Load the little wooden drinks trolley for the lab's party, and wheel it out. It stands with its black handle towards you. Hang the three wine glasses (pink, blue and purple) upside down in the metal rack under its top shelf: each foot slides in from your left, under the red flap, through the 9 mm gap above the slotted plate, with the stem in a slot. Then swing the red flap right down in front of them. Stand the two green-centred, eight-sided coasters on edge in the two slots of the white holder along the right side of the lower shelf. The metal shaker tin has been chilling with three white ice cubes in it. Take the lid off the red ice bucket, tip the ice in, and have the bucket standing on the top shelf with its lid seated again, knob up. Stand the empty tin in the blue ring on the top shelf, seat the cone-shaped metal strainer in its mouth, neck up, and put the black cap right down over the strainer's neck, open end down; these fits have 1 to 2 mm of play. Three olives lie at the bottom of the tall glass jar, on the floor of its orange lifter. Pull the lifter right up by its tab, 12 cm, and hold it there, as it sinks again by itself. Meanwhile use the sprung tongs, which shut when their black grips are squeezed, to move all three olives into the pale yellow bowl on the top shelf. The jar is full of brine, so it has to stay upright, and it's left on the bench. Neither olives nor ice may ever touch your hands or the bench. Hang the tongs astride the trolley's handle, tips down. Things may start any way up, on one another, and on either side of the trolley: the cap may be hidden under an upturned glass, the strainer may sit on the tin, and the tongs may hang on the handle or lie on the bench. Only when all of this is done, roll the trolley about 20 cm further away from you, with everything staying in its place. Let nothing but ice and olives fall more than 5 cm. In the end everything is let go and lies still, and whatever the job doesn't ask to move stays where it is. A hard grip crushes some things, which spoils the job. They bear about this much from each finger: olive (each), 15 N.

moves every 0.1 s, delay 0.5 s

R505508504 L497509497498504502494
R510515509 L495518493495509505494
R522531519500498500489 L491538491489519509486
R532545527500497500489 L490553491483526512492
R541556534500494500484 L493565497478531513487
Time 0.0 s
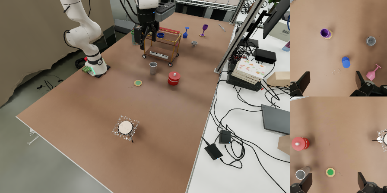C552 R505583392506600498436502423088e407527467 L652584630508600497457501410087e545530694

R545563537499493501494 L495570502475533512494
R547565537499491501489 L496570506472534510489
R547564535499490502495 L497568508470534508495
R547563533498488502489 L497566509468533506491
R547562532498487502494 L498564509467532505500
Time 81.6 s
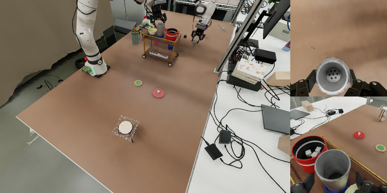C552 R535619534523564427404503472079e437543504 L639678572472593476426495567066e584564669

R523444564499471471491 L442423505520482535490
R528446562499469470500 L441423505521483534490
R530456553500471472500 L441423506523485534490
R530464545500473475500 L441422506525486534490
R526478530500480482500 L441422507527488533490
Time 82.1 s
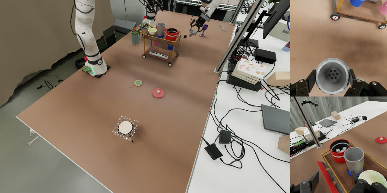C552 R536599558554553435417521448063e430540508 L624653574445581479422459547066e583561671

R522488519501486487500 L442421507528490533490
R515496510501492493500 L442421507529493532490
R509499506502495496500 L443420507530495532490
R504500504502497498500 L444420507531497531490
R503500504502498498500 L445420506532499531490
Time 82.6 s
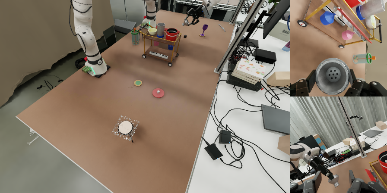C552 R547578581590523463456543421057e424537507 L600626576417555485444418512066e582559672

R503500503502498498500 L453427505530501528490
R503500503502498498500 L460434505527503525490
R502501502 L472448505521503519490
L481459504517503515490
L490471506511502509490
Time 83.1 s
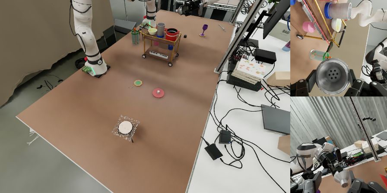C552 R551577582593519468463544418057e424536506 L580600576403524493479405476066e581557672

L494478507507502506490
L497483507504502504490
L497484507503502504490
L497484507502502503490
L497484507502502503490
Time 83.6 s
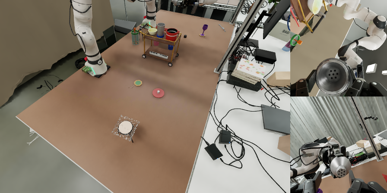C552 R552577583594518470465546419057e424536506 L570585575400504498497411454066e579556671

L498487506
L499492504
L500496502
hold
hold
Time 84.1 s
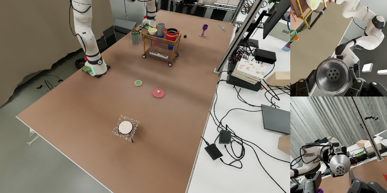C552 R551577583594517470465547419057e424536506 L569583576400501499500413450066e579556672

hold
hold
R507502498500500499500
R513505497500500497500
R521506495500500497500
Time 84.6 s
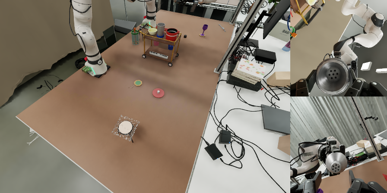C552 R551577583594517470465547419057e424536506 L568580577400500500500414449066e579555672

R526509495
R526510497
R525509499
R522506502
R520505504
R516503506
R514503507
R512503507
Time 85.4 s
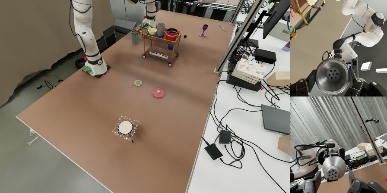C552 R556578579594514470467547418057e426537506 L568580577400500500500414449066e579555672

R511503507
R510503507501500500460
R510503507501500500460
R509503506501500500460
R506503504501500501460
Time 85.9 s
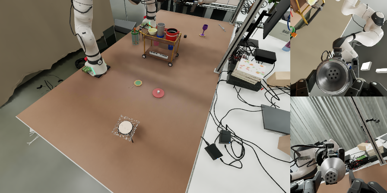C552 R559579578594514470467547418057e428538506 L568580577400500500500414449066e579555672

R503502502500500501467
R501503500500500501474
R500502499500500501474
R500502499500500501474 L498499499
R500502499 L498499499
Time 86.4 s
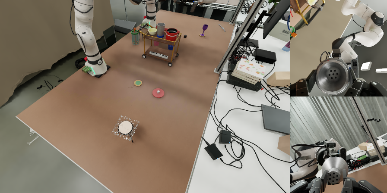C552 R562579580595513470468548418027e429539507 L569581577400500500500414449066e579555672

L498499499
L498499499
L498499499
L498499499
L498499499
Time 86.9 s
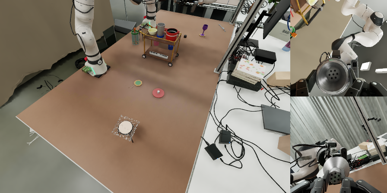C552 R562579580594514470467548419027e430539507 L569581577400500499500414449066e579556672

L498499499
L498499499
L498499499
L498499499
L498499499
L498499499
L498499499
L498499499
L498499499
L498499499
L498499499
L498499499499500500521
L498499499499500500521
L498499499499500500521
L500501500500500500515
R498498501 L504503501501499499507
R497495502 L507504502
R496495502 L507504502
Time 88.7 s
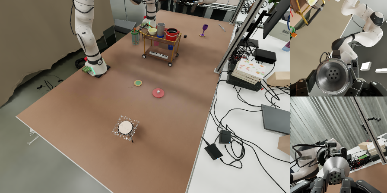C552 R562579580594514470467548418027e430539507 L569580577400500500500414450072e579556672

R496495502 L507503502
R497494502 L505503502
R497494500 L503502502
R498494499 L500502501
R499495498 L499502501
